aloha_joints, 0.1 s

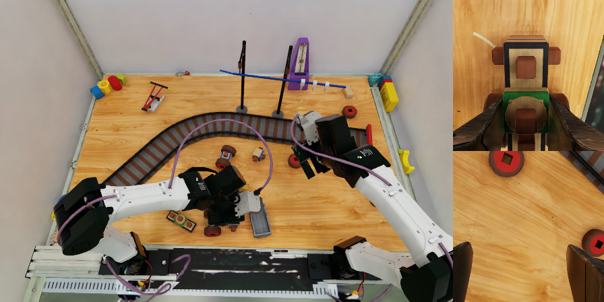R joints 25 63 58 -46 10 -11, 263 -224 176, 63 12 -77, 45 -86 24, 75. L joints -62 84 51 -35 10 21, 122 40 58, 2 -42 -91, -100 -8 1, 31. Camera -178 10 953, 51 3 -86, 2 -100 -2
[-1.089, 1.464, 0.887, -0.607, 0.175, 0.373, 0.36, 0.428, 1.095, 1.011, -0.802, 0.167, -0.198, 0.86]

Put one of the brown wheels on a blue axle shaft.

[-1.089, 1.462, 0.884, -0.605, 0.175, 0.373, 0.21, 0.451, 1.207, 1.084, -0.852, 0.187, -0.403, 0.87]
